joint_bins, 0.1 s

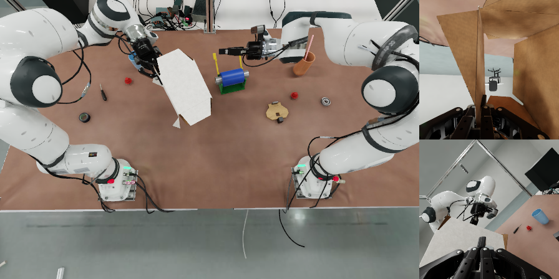R joints 11 10 15 -125 107 109 -93, 469 -40 368, -2 100 2, 71 3 -70, 1. L joints 3 12 -21 -108 -43 70 -42, 325 216 362, -80 -45 -39, 47 -88 5, 4. Camera -151 9 1051, 30 1 -95, -1 -100 -1

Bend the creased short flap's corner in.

128 128 128 128 128 128 128 4 131 123 131 123 118 131 125 1
